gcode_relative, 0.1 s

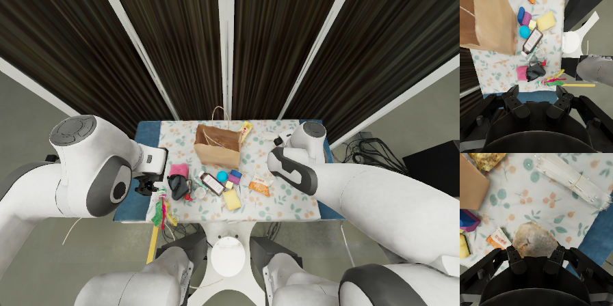R 480 -246 109, 0 0 -100, 45 -89 0, 66. L 333 262 313, 1 0 -100, -100 -1 -1, 85. Camera 208 -3 867, 38 3 -93, 5 -100 -1

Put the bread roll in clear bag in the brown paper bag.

T1 G91 G1 X1.6 Y8.4 Z27.6 A0.2 B-0.1 C-2.0 S66.0
